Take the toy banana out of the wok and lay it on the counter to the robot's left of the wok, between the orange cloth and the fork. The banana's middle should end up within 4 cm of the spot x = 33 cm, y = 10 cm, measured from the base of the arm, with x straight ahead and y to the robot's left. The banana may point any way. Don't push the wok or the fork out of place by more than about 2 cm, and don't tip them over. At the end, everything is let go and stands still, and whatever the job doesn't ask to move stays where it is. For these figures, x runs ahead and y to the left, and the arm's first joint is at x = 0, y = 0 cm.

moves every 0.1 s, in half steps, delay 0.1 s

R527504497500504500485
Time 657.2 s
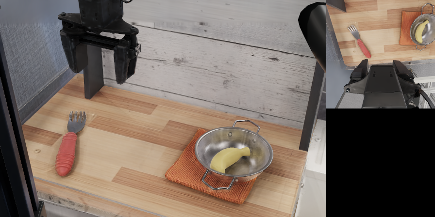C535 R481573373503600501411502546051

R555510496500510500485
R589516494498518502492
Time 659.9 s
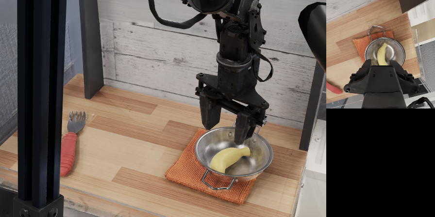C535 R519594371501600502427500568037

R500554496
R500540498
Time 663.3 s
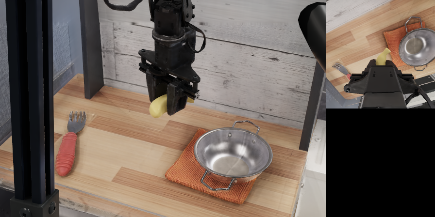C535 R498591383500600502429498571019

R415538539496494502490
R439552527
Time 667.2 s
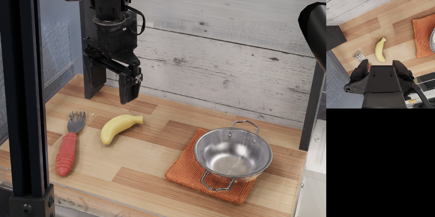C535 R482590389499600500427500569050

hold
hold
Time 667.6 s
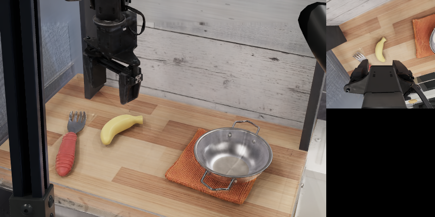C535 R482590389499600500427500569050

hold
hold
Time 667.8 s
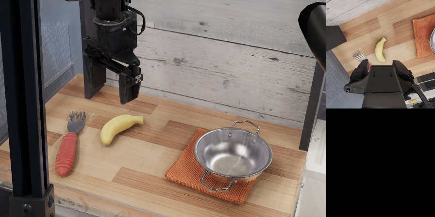C535 R482590389499600500427500569050

done
